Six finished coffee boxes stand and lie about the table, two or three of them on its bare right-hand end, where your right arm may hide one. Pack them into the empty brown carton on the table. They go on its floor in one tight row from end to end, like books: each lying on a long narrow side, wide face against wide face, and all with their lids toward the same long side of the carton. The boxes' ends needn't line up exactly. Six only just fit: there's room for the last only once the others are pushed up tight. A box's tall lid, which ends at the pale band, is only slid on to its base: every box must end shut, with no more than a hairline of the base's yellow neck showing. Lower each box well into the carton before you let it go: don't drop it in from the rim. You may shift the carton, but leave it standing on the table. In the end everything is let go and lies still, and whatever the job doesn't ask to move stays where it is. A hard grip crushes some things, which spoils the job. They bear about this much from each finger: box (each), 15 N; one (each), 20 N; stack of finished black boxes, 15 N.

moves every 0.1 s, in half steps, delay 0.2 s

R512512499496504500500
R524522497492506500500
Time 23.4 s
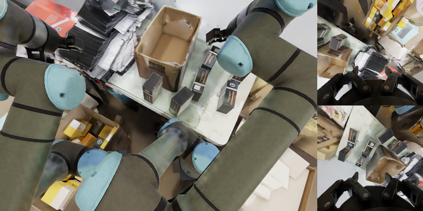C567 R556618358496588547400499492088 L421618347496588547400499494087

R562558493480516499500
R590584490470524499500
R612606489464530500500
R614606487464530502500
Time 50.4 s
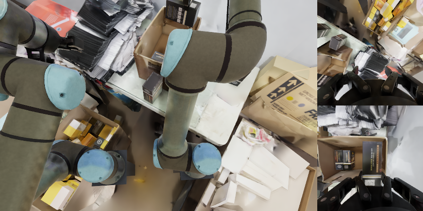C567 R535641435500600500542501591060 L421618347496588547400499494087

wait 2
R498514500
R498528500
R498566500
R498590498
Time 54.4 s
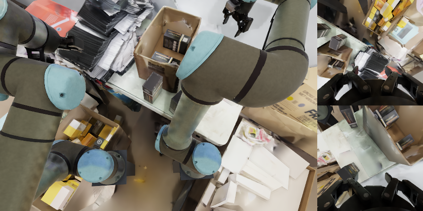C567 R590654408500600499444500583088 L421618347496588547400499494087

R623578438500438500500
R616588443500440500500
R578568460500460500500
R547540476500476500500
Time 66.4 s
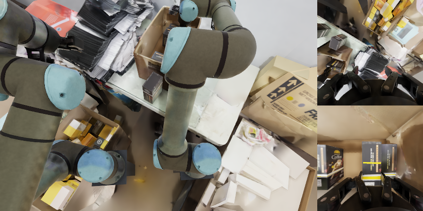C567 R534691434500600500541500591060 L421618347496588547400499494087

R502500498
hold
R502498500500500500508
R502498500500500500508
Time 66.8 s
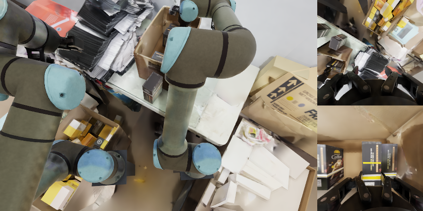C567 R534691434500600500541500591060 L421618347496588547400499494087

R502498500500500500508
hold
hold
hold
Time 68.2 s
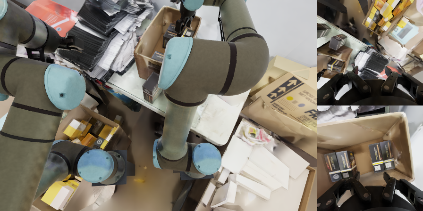C567 R533669422500600500560500580080 L421618347496588547400499494087

R486438361498572500500
R485472351500576500500
R485488351500576500500
R485502351500578500500
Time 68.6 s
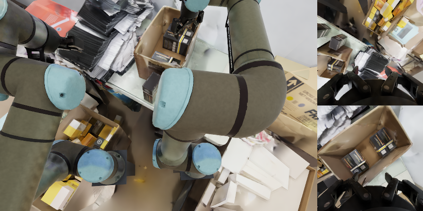C567 R530652396500600500590500544088 L421618347496588547400499494087

R485502351500578500500
R485504351500578500500
R485504349500578500500
R487532352500576500500
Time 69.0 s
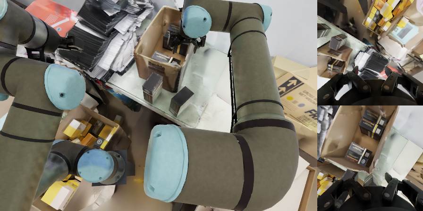C567 R528651372500600500600500502088 L421618347496588547400499494087

R488556356500572500500
R488584370500566500500
R489590378500564500500
R492568418500544500500
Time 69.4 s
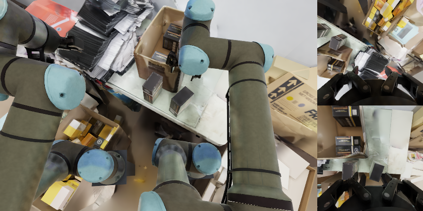C567 R525657341500600500587500450088 L421618347496588547400499494087

R496540450500526500500
R499514484500508500500
R500508492
hold
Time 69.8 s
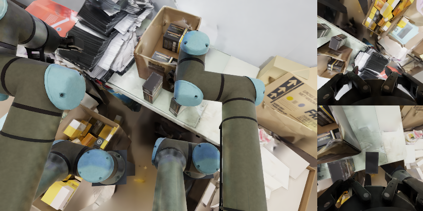C567 R524668327500600500571500430088 L421618347496588547400499494087

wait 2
R500514498
R500526498
R500556498
R500576500
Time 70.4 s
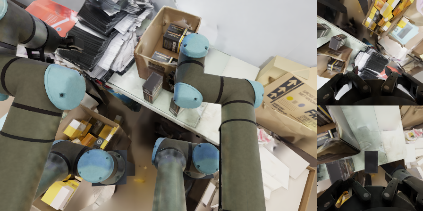C567 R524669327500600501571500429088 L421618347496588547400499494087

R500582500
R500570500
R500542498
R500522498
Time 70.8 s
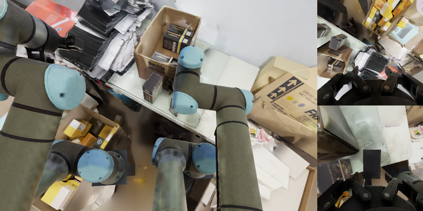C567 R524682327500600501571500429088 L421618347496588547400499494087

R500504500498498500471
R500504500498498500471
R500502500500500500472
R500500500500500500487
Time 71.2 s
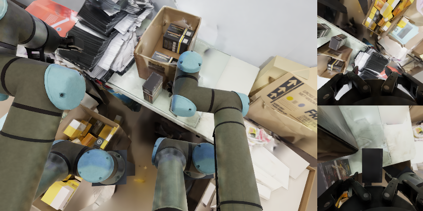C567 R524686326500600500571500430080 L421618347496588547400499494087

hold
hold
R508498498
R516496493
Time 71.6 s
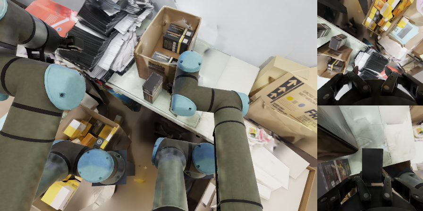C567 R524686326500600500571500430060 L421618347496588547400499494087

R530494493496500504500
R536492494492500508500
R543482516481500521500
R544472534471500529500
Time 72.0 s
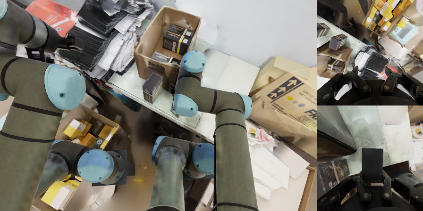C567 R527685325499600498571500430060 L421618347496588547400499494087

R550472552460500540500
R555476558456500544500
R561486563454500546500
R563494563456500544500
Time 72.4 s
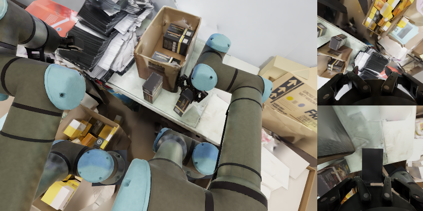C567 R535681331480596479571500430060 L421618347496588547400499494087

R565508563469500531500
R565516565481502519500
R565530565506502496500
R565542565521500479500
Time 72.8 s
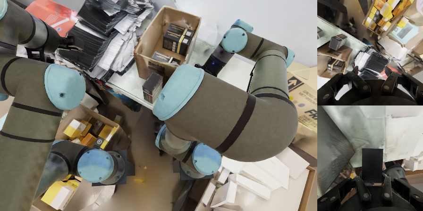C567 R545680342459581458571500430060 L421618347496588547400499494087

R563554561536500464500
R559560559540500458500
R550564552544500456500
R546566546544500456500
